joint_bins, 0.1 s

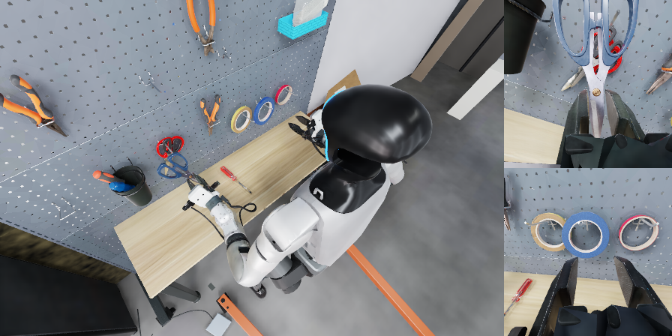R joints 5 -35 4 -9 36 -9 4, 315 -217 219, 98 17 -2, 17 -98 0, 42. L joints -11 32 -28 13 -51 -41 13, 344 210 205, 99 10 13, 5 -92 38, 18. Camera -74 287 835, 44 -34 -83, -61 -79 0

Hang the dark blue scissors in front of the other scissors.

128 128 128 128 128 128 128 132 121 125 129 135 128 128 127 0
